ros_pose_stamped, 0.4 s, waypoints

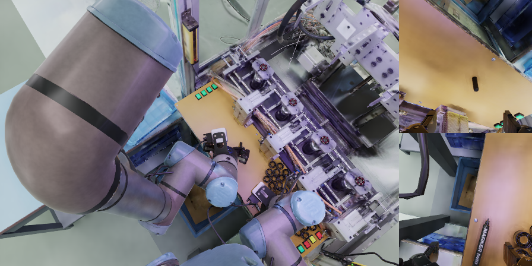R 334 -126 267, -15 5 -99, 98 17 -14, 88. L 386 126 293, 48 44 -76, -62 78 7, 88. Camera 175 -14 1178, 16 23 -96, 83 -56 0
right_pose: {position: {x: 0.3338, y: -0.1262, z: 0.2670}, orientation: {x: -0.645, y: -0.760, z: 0.027, w: 0.073}}
right_gripper: {position: 0.0876}
left_pose: {position: {x: 0.3865, y: 0.1260, z: 0.2930}, orientation: {x: -0.298, y: 0.890, z: 0.143, w: 0.315}}
left_gripper: {position: 0.0876}

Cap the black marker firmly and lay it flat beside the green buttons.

right_pose: {position: {x: 0.3337, y: -0.1262, z: 0.2670}, orientation: {x: -0.645, y: -0.760, z: 0.027, w: 0.074}}
left_pose: {position: {x: 0.3710, y: 0.1338, z: 0.2718}, orientation: {x: -0.316, y: 0.869, z: 0.133, w: 0.358}}
